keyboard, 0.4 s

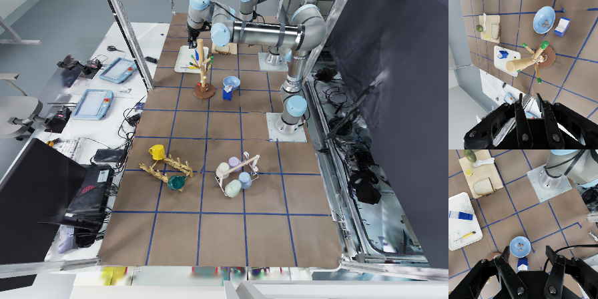R 149 692 1214, 5 98 18, 92 3 -40, 83. L -175 586 1019, -29 85 45, 17 50 -85, 34. Camera 1015, 2 87 49, 100 -3 0

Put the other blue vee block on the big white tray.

L> x1
